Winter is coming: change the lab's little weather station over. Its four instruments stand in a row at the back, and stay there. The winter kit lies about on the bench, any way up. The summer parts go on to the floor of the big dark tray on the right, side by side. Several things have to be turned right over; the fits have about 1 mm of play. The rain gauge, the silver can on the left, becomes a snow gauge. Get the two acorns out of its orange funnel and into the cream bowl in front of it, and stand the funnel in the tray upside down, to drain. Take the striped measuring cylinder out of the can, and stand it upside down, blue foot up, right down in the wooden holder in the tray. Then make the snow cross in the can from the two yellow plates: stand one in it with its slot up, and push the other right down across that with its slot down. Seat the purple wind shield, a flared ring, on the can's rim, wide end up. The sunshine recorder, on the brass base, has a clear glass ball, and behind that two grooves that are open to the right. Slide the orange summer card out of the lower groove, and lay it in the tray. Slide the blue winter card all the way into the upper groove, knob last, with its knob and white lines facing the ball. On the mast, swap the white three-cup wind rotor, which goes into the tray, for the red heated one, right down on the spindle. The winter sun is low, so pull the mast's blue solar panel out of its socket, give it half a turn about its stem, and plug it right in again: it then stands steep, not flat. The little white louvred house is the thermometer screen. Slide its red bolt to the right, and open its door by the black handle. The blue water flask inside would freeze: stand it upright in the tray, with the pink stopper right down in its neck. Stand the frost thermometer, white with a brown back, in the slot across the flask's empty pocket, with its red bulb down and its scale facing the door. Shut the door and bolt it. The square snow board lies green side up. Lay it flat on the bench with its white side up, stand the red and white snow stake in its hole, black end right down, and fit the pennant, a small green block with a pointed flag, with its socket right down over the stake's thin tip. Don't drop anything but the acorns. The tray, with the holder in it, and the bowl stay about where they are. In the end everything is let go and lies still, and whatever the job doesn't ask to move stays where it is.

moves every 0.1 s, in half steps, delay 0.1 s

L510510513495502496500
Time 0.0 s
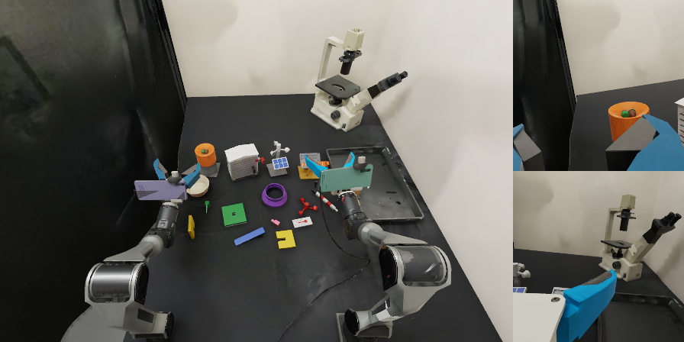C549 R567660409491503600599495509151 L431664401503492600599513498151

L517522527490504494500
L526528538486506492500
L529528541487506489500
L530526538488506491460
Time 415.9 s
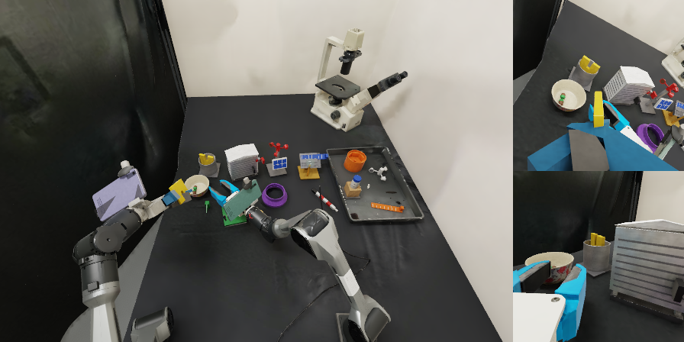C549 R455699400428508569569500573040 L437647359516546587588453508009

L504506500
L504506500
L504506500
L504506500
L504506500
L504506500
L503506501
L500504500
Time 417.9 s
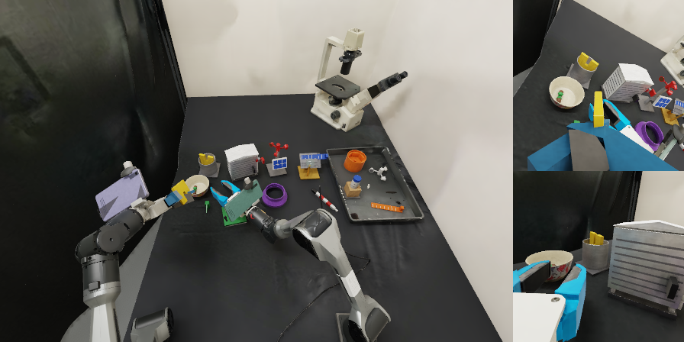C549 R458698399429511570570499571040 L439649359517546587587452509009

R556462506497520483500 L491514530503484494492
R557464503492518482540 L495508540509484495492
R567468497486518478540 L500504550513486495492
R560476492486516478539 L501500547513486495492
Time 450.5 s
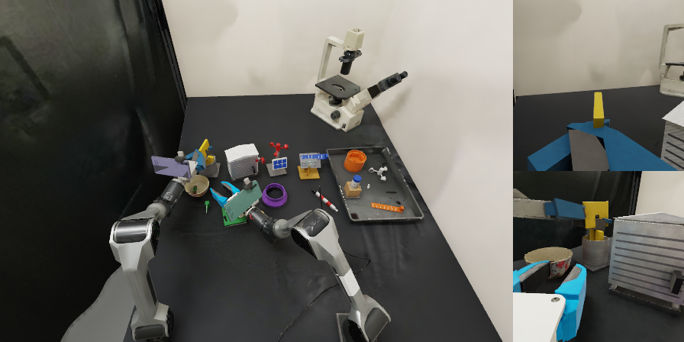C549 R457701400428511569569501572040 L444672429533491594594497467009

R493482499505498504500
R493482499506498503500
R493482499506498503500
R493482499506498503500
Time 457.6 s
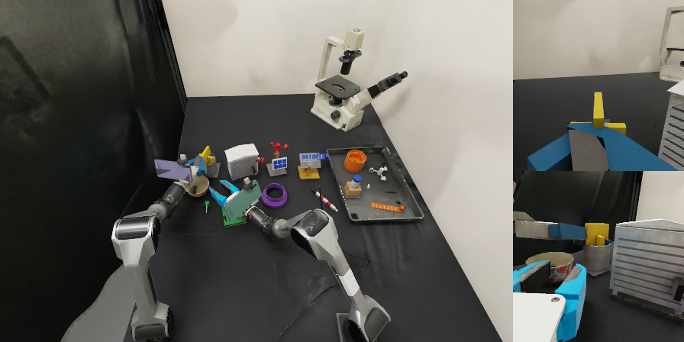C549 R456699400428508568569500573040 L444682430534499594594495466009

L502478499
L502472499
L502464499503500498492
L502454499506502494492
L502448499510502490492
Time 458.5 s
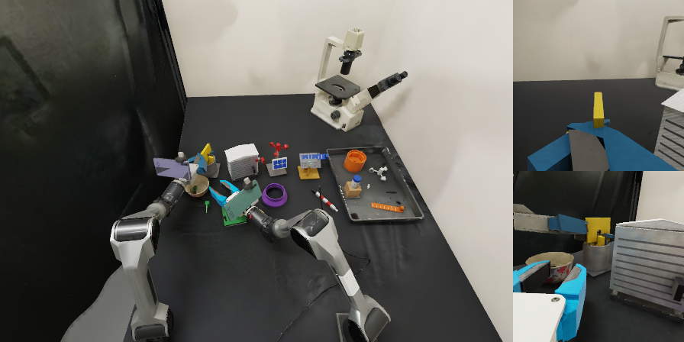C549 R456699400428508568569500573040 L445677429535496594593491465009

L494456501510500490492
L494462501510498492492
L494466501509498495492
L492470502507498496492
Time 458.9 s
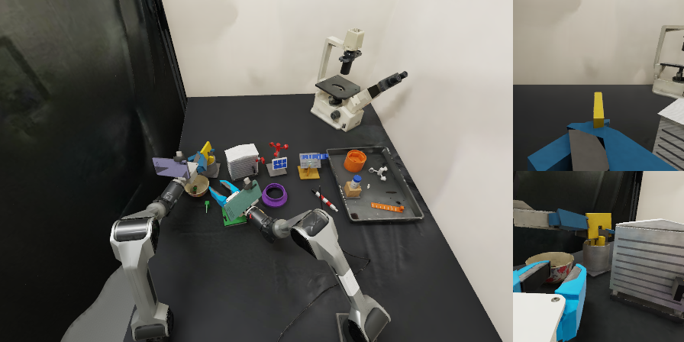C549 R456699400428508568569500573040 L446675430535494593593488464009

L494470501507498496492
L494470501507498496492
L494470501507498496492
L494472501507498496492
L494470501507498496492
L496472500506500499492
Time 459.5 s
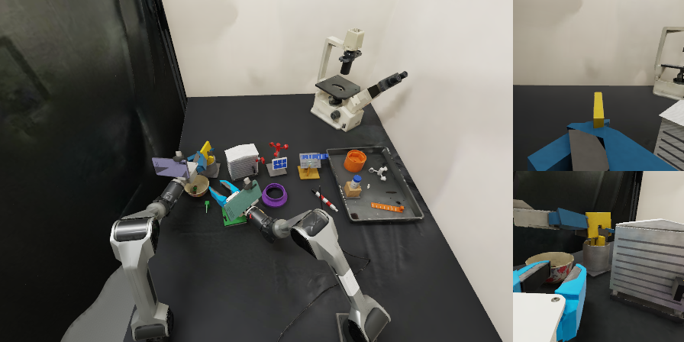C549 R456699400428508568569500573040 L445675430535493594593487465009

L497474499506500499492
L496476500505500497492
L497480499
L497480499
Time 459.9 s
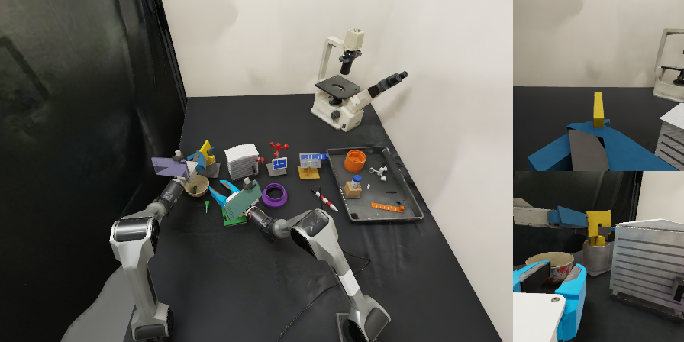C549 R456699400428508568569500573040 L445674430535492594593487465009

L497480499
L498480501
L498480501
L499482498
L499484498
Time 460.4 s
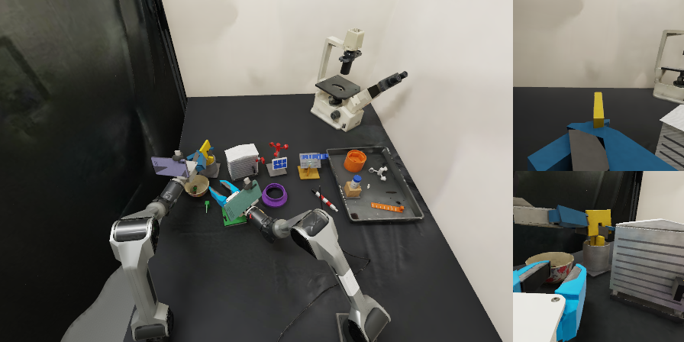C549 R456699400427508568569500573040 L445673430535492594593487465009

L499484498
L499484498
L497484499
L497486499
L497488499
L498490501
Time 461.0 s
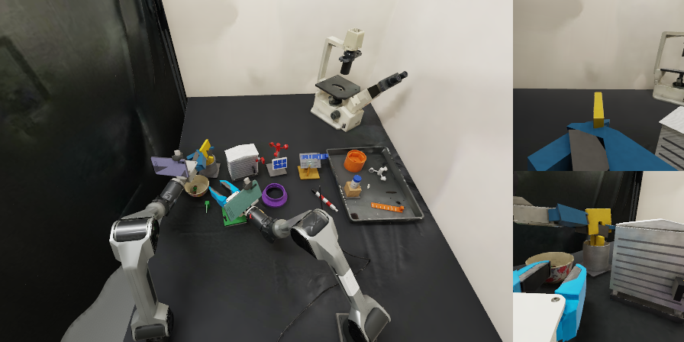C549 R456699400427508568569500573040 L445673430535491593593487464009

L500490500
L498490501
L500490500
L498490501
L500490500
L500492500
L498492501
L498492501
L500492500
L500492500
L500492500
L498492501
L498492501
L498492501
L500492500
L498492501
L498494501
L498494501
L500496500
L500496500
L498496501
L498496501
L500496500
hold
L499498498501498502492
L498502497500498504492
L500504496501496506492
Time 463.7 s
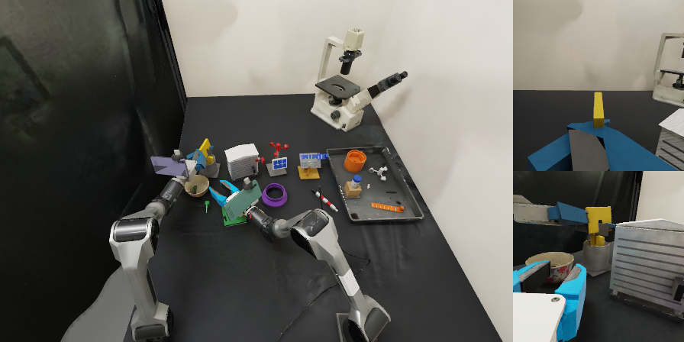C549 R456699400427508568569500573040 L445671430535490593593487464009

L500508496499496507492
L501512497
L503512498
L503512498
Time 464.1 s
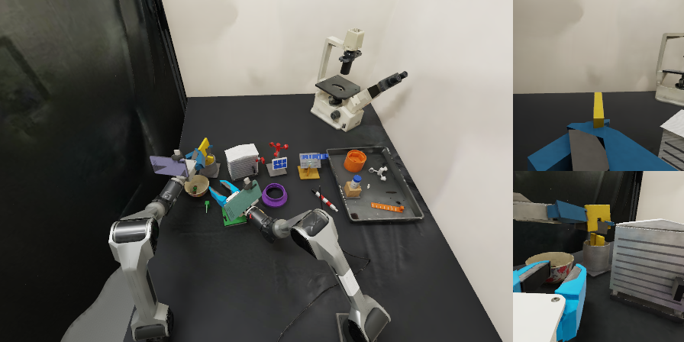C549 R456699400427508568569500573040 L444671430534490594593490465009

L503512498
L503514498
L503514498
L503514498
L503514498
L504514500
L503514498
L503512498
L502512499
L503510501
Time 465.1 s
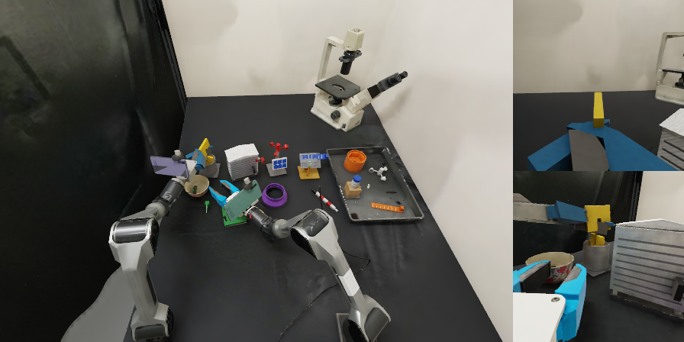C549 R456699400427508568569500573040 L444671429534490594593490465009

L503510501
L503510501
L500510500
L500510500
L500510500
L500510500
L500510500
L500510500
L500508500
L503506501
L503504501
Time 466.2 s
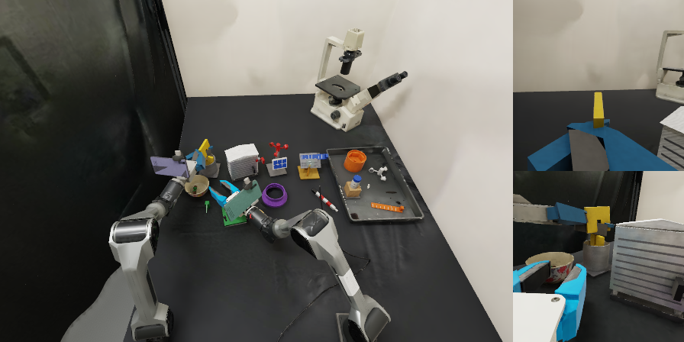C549 R456699400427508568569500573040 L444672429533491594593490466009

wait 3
L500502500
L497504499
hold
hold
L497504499
L498508501
L498510501
L498512501
L498516501
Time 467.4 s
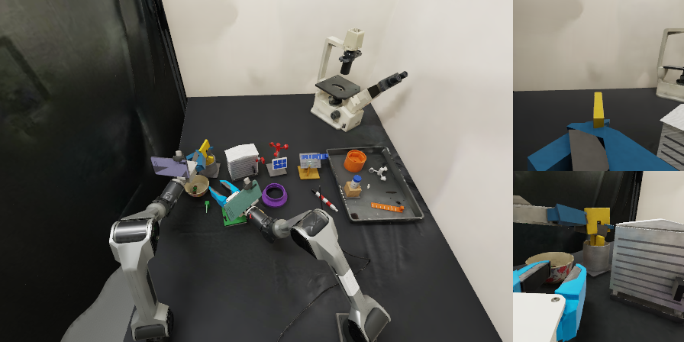C549 R456699400427508568569500573040 L444672429533491594594491466009

L498518501
L500520500
L500520500
L501520502
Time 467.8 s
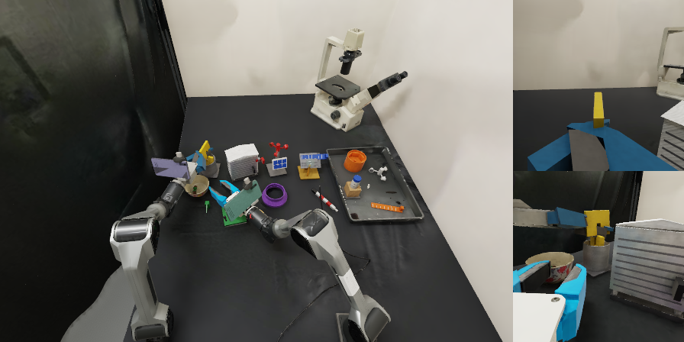C549 R456699400427508568569500573040 L444674429533491594594491466009

L501520502
L501518502
L503518501
L503518501
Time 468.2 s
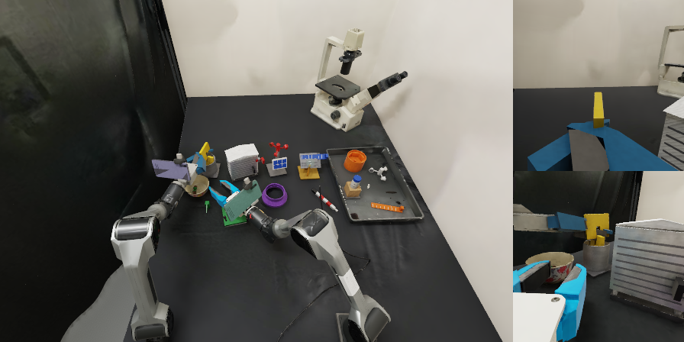C549 R456699400427508568569500573040 L444676429533491594594491466009

L503518501
L503516501
L504516500
L504514500
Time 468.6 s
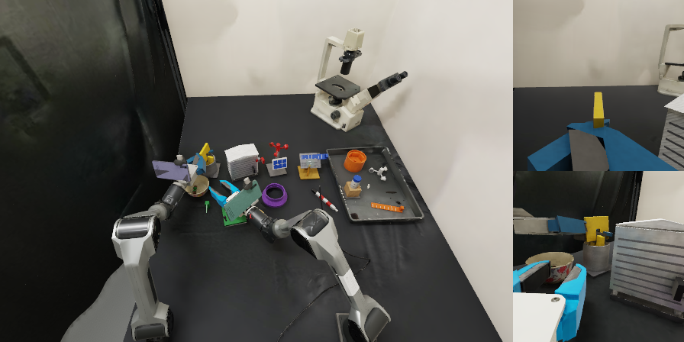C549 R456699400427508568569500573040 L444677429533491594594491466009

L504512500
L502510499
L503510496
L500510496
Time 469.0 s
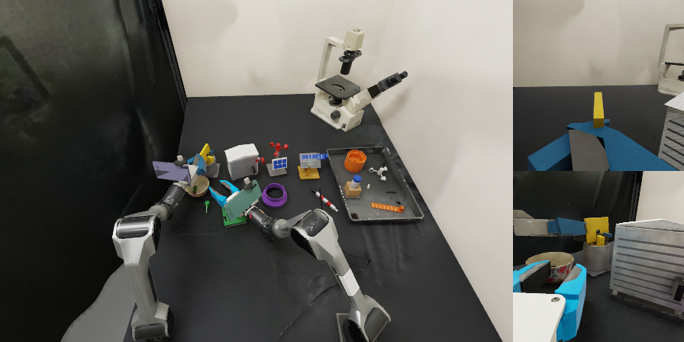C549 R456699400427508568569500573040 L444678429533491594594491466009

L499510494
L499508494
L497506495
L495506496
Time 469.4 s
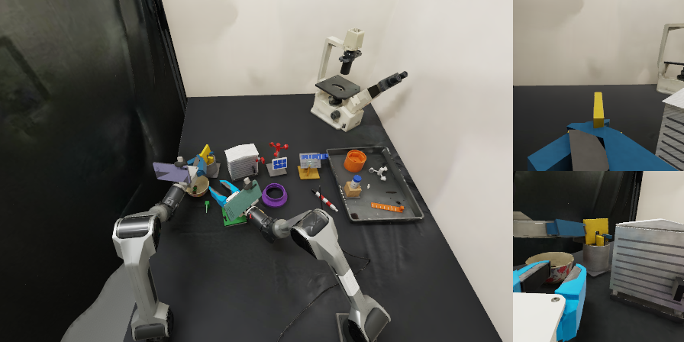C549 R456699400427508568569500573040 L444679428533492594594491466009

L496506497
L497508502498500501492
L497510504494500501492
L497510506490500503492
L498512508489500504492
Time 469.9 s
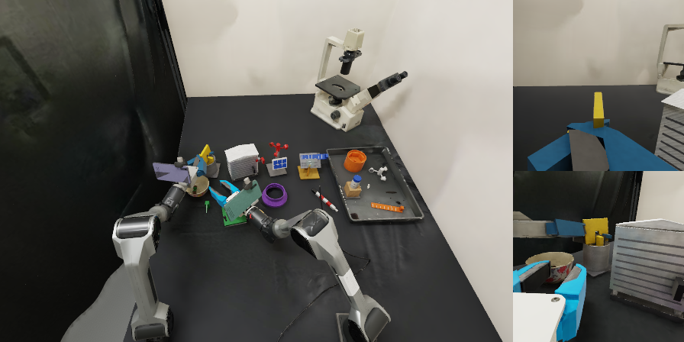C549 R456699400427508568569500573040 L444679428533492594594491466009

L499516507489500504492
L499518507490500503492
L501522506492502502492
L503524505492502502492
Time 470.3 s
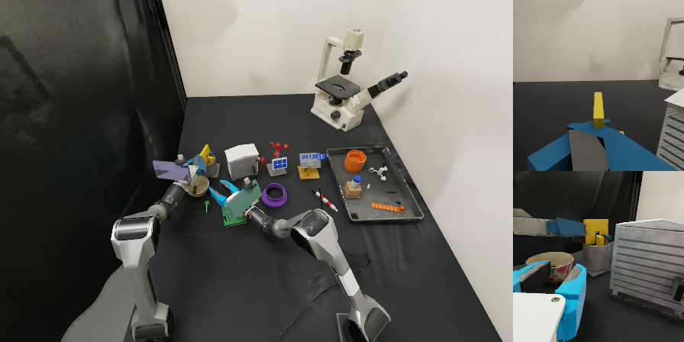C549 R456699400427508568569500573040 L444679429533495594594491467009

L503526505492502502492
L502528503492502502492
L502528503492502502492
L502526503494500501492
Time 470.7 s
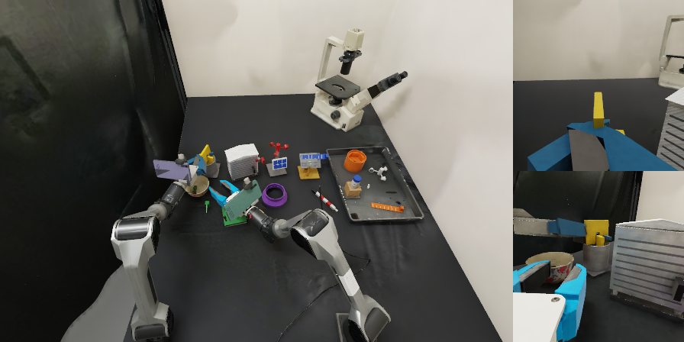C549 R456699400427508568569500573040 L444679429533496594594492467009

L501524502493500499492
L501524502
L502524503
L501522502
L501522502
L502522503
L501522502
L501522502
L501522502
L501522502
L501522502
L501520502
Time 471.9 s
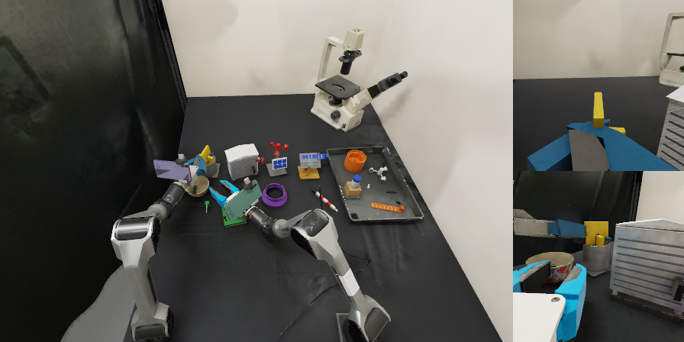C549 R456699400427508568569500573040 L444681429533498594594491467009

L503516501
L504506500
L504500500
L504500500
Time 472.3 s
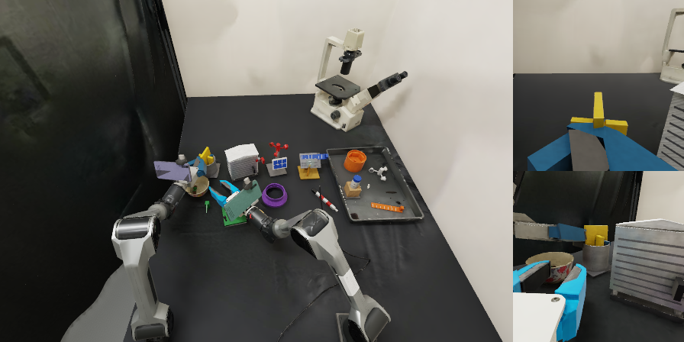C549 R456699400427508568569500573040 L444683430533500594594490467009

L504500500
L504500500
L504500500
L504500500
L504500500
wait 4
L500488500
L500480500
L500474500
L499464498
L499456498
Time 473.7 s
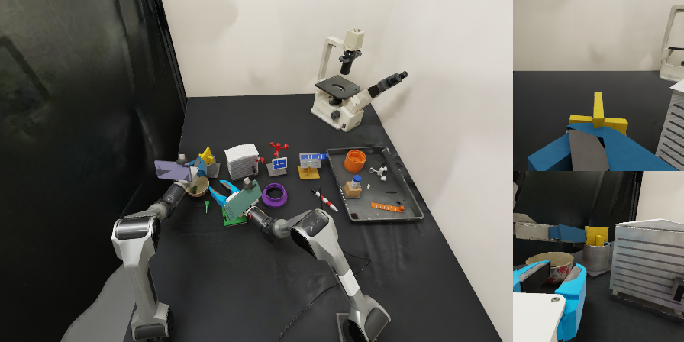C549 R456699400427508568569500573040 L444684430533501594594490467009

L499448498507500496492
L499442498512500493492
L498440497515500490492
L498438497517500489492
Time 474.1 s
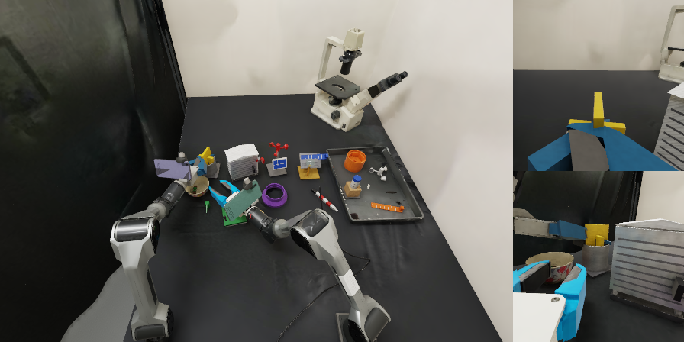C549 R456699400427508568569500573040 L445682430533503594594489467009

L499430494520502487492
L499430494520502487492
L501432493520502487492
L500442496517502489492
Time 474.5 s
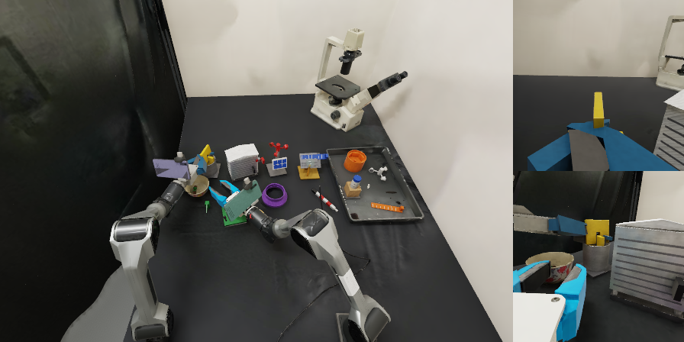C549 R456699400427508568569500573040 L445679430534499594593487466009

L496458497511498491492
L493468499506498494492
L491472500507498496492
L491474500507498496492
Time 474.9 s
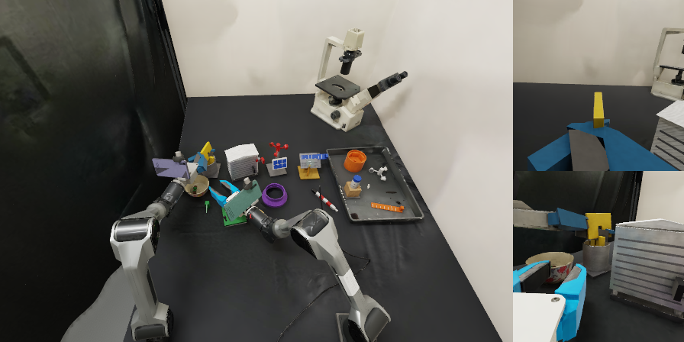C549 R456699400427508568569500573040 L446675429535493593592485464009

L491472500506498499492
L493472499506498499492
L491474500508498498492
L491472500508498498492
L490472499508498498492
L490474499506498499492
L491474500506498499492
L491474500506498499492
L491474500506498499492
L490474499506498499492
L490474499506498499492
L491476500505498497492
L491476500505498497492
L493476499506498499492
L491476500506498499492
L491474500506498499492
L491476500506498499492
L493476499506498499492
L490476499506498499492
L490476499506498499492
L491476500506498499492
L491476500506498499492
L490476499506498499492
L492476498506498499492
L491476500506498499492
L491476500506498499492
L490476499506498499492
L492476498506498499492
L491476500506498499492
L493476499506498499492
L492476498506498499492
L488456495506494499492
L485438494507488501492
L473418481501478502492
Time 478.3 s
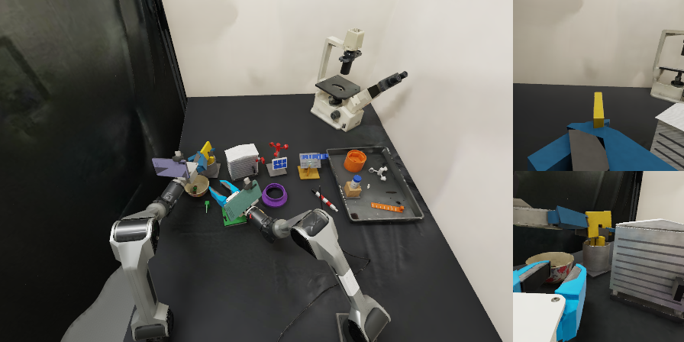C549 R456699400427508568569500573040 L445673429534492594592485465009

L464414468497468502492
L456428449487464501492
L452444438483464498492
L460466444483472498492
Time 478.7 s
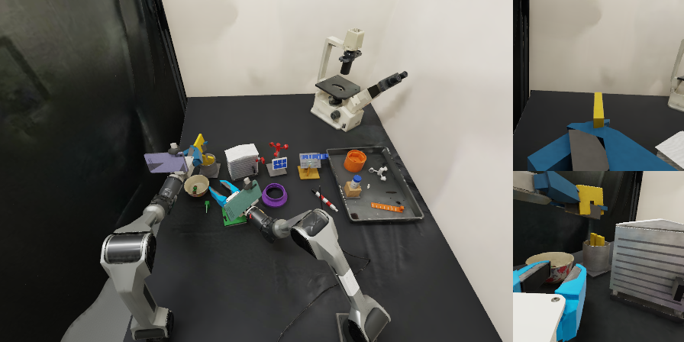C549 R456699400427508568569500573040 L441660424520496598597485480009

L463482438481476495492
L468490426476478490492
L474494432479482491492
L478494428477484488492
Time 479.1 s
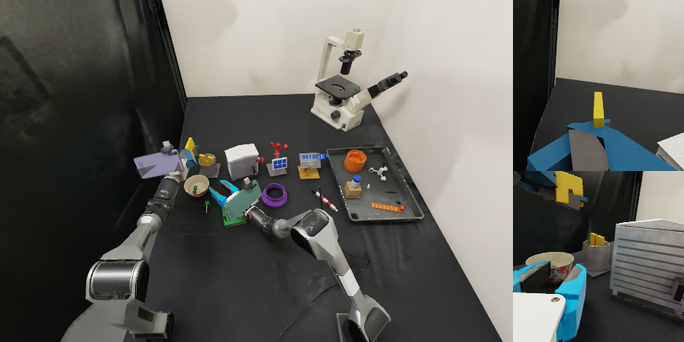C549 R456699400427508568569500573040 L435656413506507600598481496009

L481498421476486486492
L487502427479490487492
L488504424478492485492
L487504418477494483492
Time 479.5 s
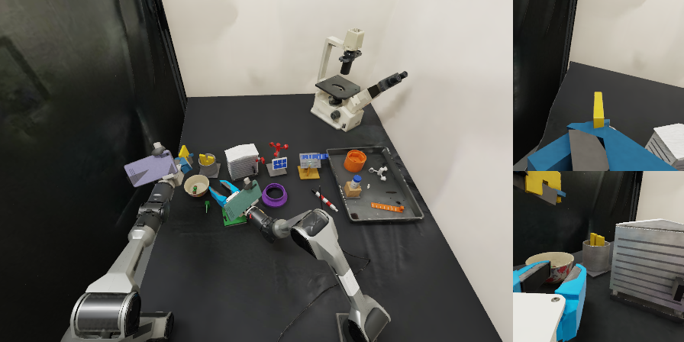C549 R456699400427508568569500573040 L432654402499518598596474506009

L487504427478494485492
L487504423479496482492
L487500418479498482492
L493494426482500485492
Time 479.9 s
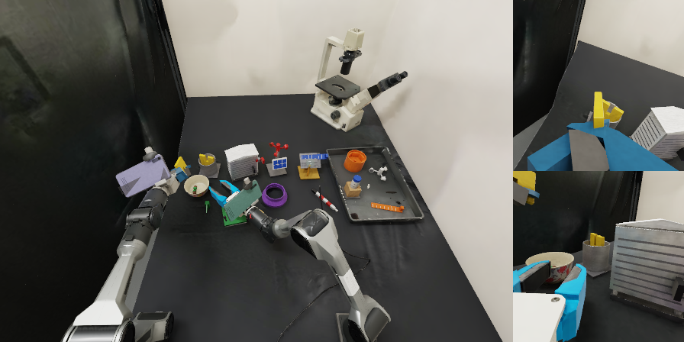C549 R456699400427508568569500573040 L430656389498532595593467513009

L504488425484502484492
L508486420484504484492
L509488426485504485492
L518484429489510488492
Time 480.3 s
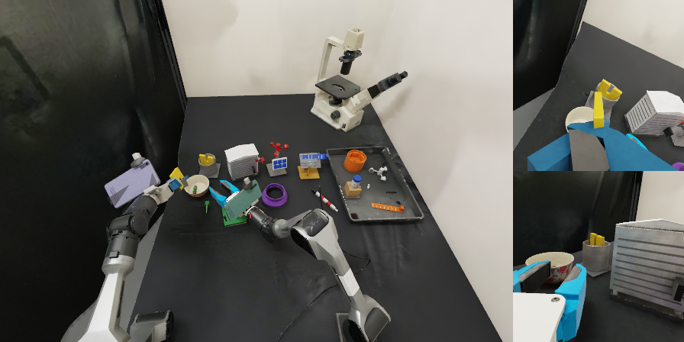C549 R456699400427508568569500573040 L430655377502541591590460516009

L523482435491512489492
L525480443492512490492
L523482460496510493492
L521484468498508497492
